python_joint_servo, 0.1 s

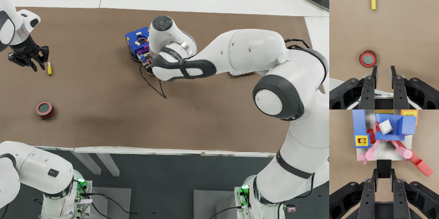R joints 23 22 21 -108 -16 136 25, 487 37 67, 12 4 -99, 48 -88 2, 24. L joints -21 -37 23 -140 14 106 -19, 366 476 245, 0 0 -100, 28 -96 0, 26. Camera -181 9 1031, 44 0 -90, 3 -100 2
right.servo_j([0.396, 0.389, 0.361, -1.889, -0.275, 2.367, 0.433])
right.gripper.move(0.024)
left.servo_j([-0.369, -0.651, 0.404, -2.452, 0.241, 1.843, -0.331])
left.gripper.move(0.026)

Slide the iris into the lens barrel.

right.servo_j([0.398, 0.388, 0.359, -1.889, -0.276, 2.373, 0.442])
right.gripper.move(0.000)
left.gripper.move(0.025)
